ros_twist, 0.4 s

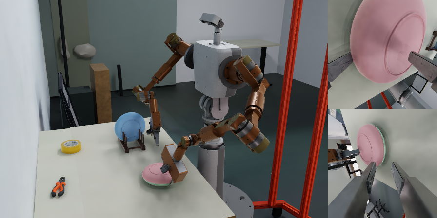R 325 70 117, 13 67 -73, -15 -72 -68, 23. L 352 302 57, 7 -52 -85, 11 -84 53, 83. Camera 854 1612 906, -32 -88 -34, -94 35 0

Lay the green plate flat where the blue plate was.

right_twist: {linear: {x: 0.000, y: 0.000, z: 0.000}, angular: {x: 0.00, y: 0.00, z: 0.00}}
right_gripper: {position: 0.024}
left_twist: {linear: {x: 0.004, y: 0.086, z: 0.064}, angular: {x: -0.20, y: -0.02, z: -0.01}}
left_gripper: {position: 0.084}
